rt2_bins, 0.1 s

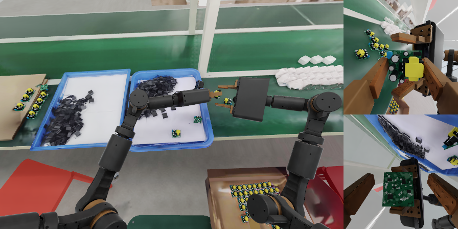R 591 -178 140, 37 89 -26, -82 18 -55, 58. L 591 -158 149, 27 -96 -10, -58 -24 78, 34. Base. Head 0 55. Camera 190 -2 596, 57 0 -82, 0 -100 0

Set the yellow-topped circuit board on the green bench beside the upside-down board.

0 128 129 129 128 129 128 49 128 128 128 128 128 128 178 128 128 128 128 128
